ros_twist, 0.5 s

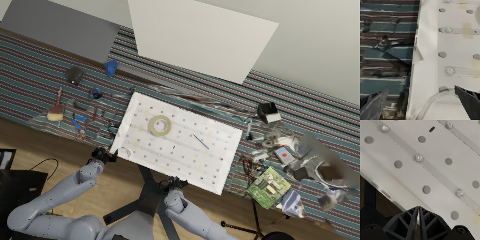R 321 -109 93, 41 12 -90, 61 -78 17, 0. L 344 315 93, 58 5 -81, 10 -99 1, 77. Camera 481 -78 1415, 13 5 -99, 34 -94 0

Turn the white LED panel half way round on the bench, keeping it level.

right_twist: {linear: {x: 0.005, y: 0.000, z: 0.004}, angular: {x: 0.00, y: 0.00, z: 0.00}}
right_gripper: {position: 0.000}
left_twist: {linear: {x: 0.002, y: 0.000, z: 0.006}, angular: {x: 0.00, y: 0.01, z: 0.00}}
left_gripper: {position: 0.078}
